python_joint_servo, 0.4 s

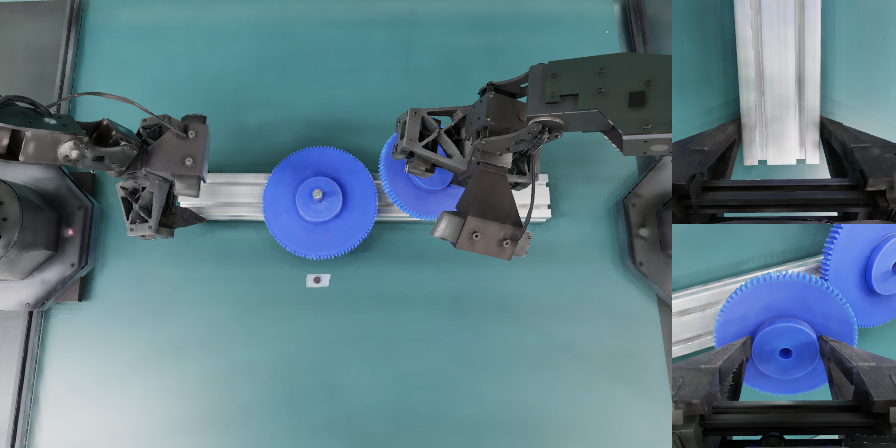R joints -9 -1 29 1 45 -90, 59 -96 105, 5 30 -95, 15 94 30, 55. L joints 20 -11 63 -29 18 47, 58 212 24, -1 -39 -92, -100 2 1, 60. Camera -140 -4 682, 23 4 -97, 0 -100 -4
right.servo_j([-0.157, -0.023, 0.514, 0.016, 0.787, -1.579])
right.gripper.move(0.055)
left.servo_j([0.352, -0.197, 1.103, -0.499, 0.317, 0.815])
left.gripper.move(0.060)

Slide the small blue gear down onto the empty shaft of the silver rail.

right.servo_j([-0.158, -0.018, 0.513, 0.016, 0.778, -1.580])
right.gripper.move(0.014)
left.gripper.move(0.020)
